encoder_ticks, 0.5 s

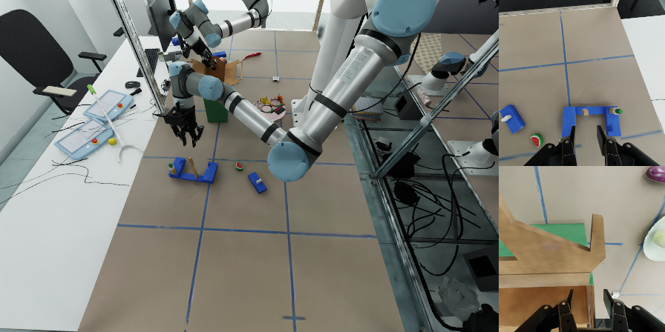R joints 57 -15 46 -130 139 15, 633 -141 241, -52 -5 -85, 4 -100 4, 53. L joints -69 -123 -93 -69 -116 -108, 660 509 269, 5 31 -95, 99 -16 0, 39. Camera 388 1115 996, 1 -56 -83, -100 -3 1
2693,1880,2566,563,3632,2218,53,1264,645,992,1266,730,819,39

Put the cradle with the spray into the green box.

2757,1957,2588,454,3624,2132,52,1264,645,992,1266,730,819,40
